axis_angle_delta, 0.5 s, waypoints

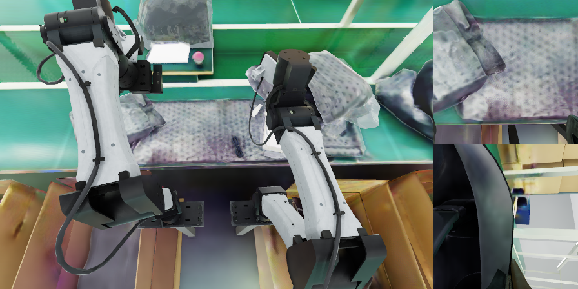R 320 -235 322, 82 -54 -20, 13 -16 98, 2. L 271 200 307, 46 1 -89, 1 -100 0, 98. Camera -113 12 701, 47 -2 -88, -2 -100 1

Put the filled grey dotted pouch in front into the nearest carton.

right position: -3.6 -8.2 0.2; rotation: 0.05 0.01 -1.00 17.8; gripper: 0.0
left position: 0.0 0.0 0.0
